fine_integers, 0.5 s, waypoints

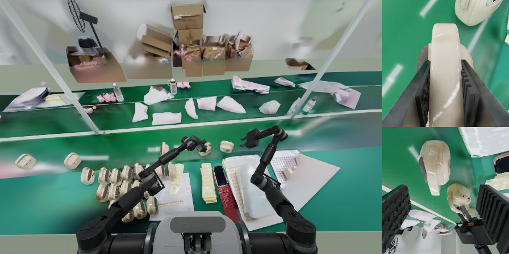R 676 -379 197, 20 54 -82, -94 34 -1, 58. L 710 -95 110, 32 -55 -77, -86 -51 1, 20. Camera -42 9 1266, 64 1 -77, -1 -100 -2
67589,-37918,19745,-14984,21271,4628,5802,71018,-9498,10992,23197,-13210,8327,2024

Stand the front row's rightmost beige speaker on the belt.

67603,-37901,19754,-14955,21308,4621,5822,70929,-9688,11074,23170,-13297,8324,4536
